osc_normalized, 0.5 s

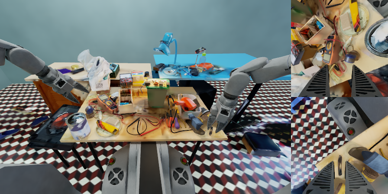R 214 -380 41, 2 -2 -100, 55 84 -1, 34. L 355 410 172, 44 -24 -86, -68 53 -50, 72. Base. Camera -238 24 596, 81 -1 -58, -1 -100 1

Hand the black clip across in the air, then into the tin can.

[0.003, -0.001, -0.074, 0.019, 0.034, 0.000, 0.44, 0.000, 0.000, 0.000, 0.000, 0.000, 0.000, -0.23, 0.000, 0.000, 0.000]
